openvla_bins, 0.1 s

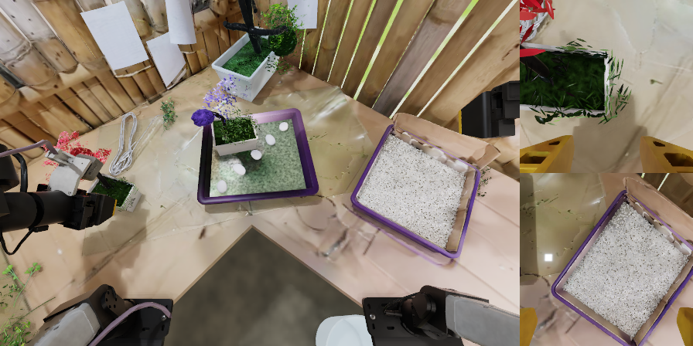R 364 -77 322, 1 1 100, 100 -3 -1, 93. L -348 64 464, 11 4 99, 98 19 -11, 41. Camera 560, 0 -49 -87

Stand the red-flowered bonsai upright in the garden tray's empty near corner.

128 128 128 128 128 128 253 128 128 128 128 128 128 108
